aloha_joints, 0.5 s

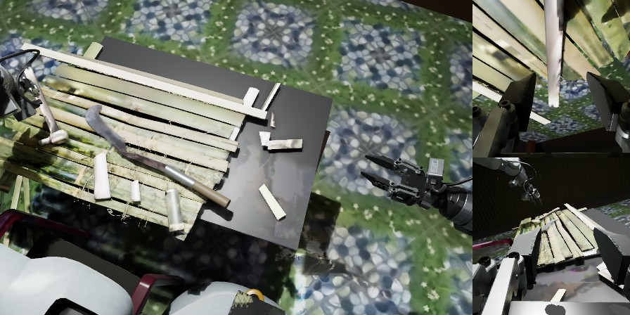R joints -2 29 -53 80 85 10 -69, 470 -114 231, 6 100 1, 96 -5 -27, 50. L joints 75 24 1 -77 26 -30 22, 357 781 114, 23 33 -91, -82 57 0, 49. Camera 109 46 914, 36 15 -92, 39 -92 0
[1.309, 0.419, 0.019, -1.339, 0.448, -0.517, 0.380, 0.50, -0.043, 0.498, -0.919, 1.394, 1.475, 0.175, -1.212, 0.51]

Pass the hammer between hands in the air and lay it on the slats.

[1.279, 0.474, 0.072, -1.379, 0.417, -0.511, 0.357, 0.51, -0.043, 0.498, -0.919, 1.394, 1.475, 0.175, -1.212, 0.51]
